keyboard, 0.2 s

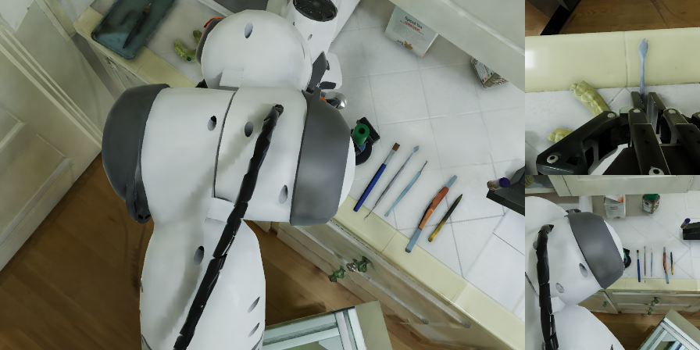R 17 1086 368, -18 96 -22, -75 1 66, 12. Camera 1107, 0 97 24, 100 0 0

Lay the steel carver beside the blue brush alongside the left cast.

> r2 s1 x1
